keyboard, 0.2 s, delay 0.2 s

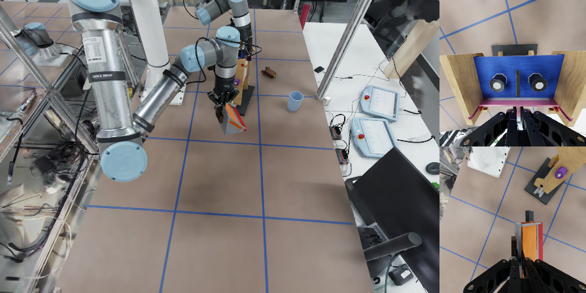R 13 691 695, -5 100 -2, 95 5 32, 7. L 158 710 1077, 28 95 -14, 34 4 94, 9. Camera 1008, 0 82 58, 100 0 0

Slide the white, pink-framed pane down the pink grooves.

R> x7 L> f1 x9
